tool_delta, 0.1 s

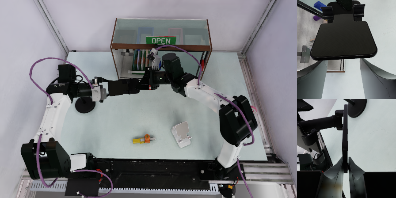R -61 733 500, -91 34 23, 41 71 58, 6. L -181 709 481, 89 34 30, 1 64 -77, 51. Camera 955, -2 86 51, 100 2 0

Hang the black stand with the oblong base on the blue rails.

R501497499501500499494 L499511467497500493501
